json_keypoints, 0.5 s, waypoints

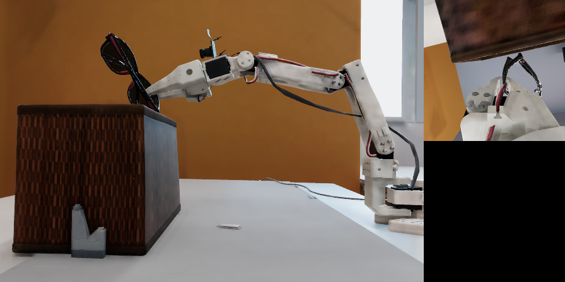R 376 -16 192, 96 -3 -29, 9 97 21, 3. Camera 233 565 112, 9 -100 1, -100 -8 2
{"arm": {"points": [261.8, -12.7, 227.0, 375.4, -27.6, 189.4, 377.6, -4.9, 194.2]}}

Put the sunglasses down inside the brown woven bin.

{"arm": {"points": [263.3, -12.0, 225.9, 376.4, -24.9, 186.7, 378.3, -5.4, 190.8]}}
